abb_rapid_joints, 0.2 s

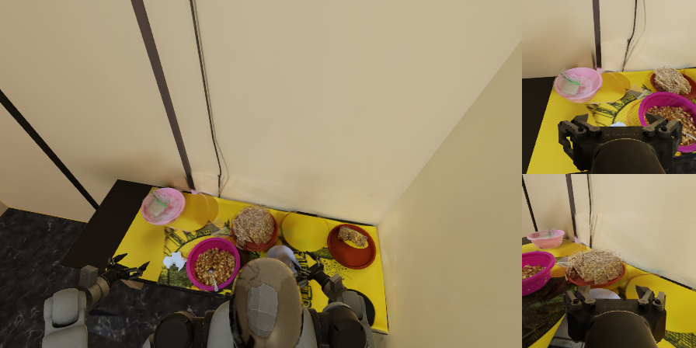R joints -115 71 49 132 15 -15 -35, 337 -194 153, 79 49 -36, 52 -86 -2, 82. L joints 143 -53 -113 -121 -53 36 51, 294 470 289, 74 -29 -60, -34 -94 3, 102. Camera -116 23 1304, 63 -4 -77, -3 -100 2
T_ROB_R: MoveAbsJ [-115.1,70.8,49.5,131.9,15.2,-15.1,-35.0], vmax, fine, tool0;
T_ROB_R: g_MoveTo 82.2;
T_ROB_L: MoveAbsJ [143.2,-53.3,-112.6,-121.0,-53.0,35.6,50.9], vmax, fine, tool0;
T_ROB_L: g_MoveTo 101.8;

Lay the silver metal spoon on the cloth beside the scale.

T_ROB_R: MoveAbsJ [-108.5,70.8,38.9,126.8,11.7,-8.8,-35.7], vmax, fine, tool0;
T_ROB_R: g_MoveTo 66.7;
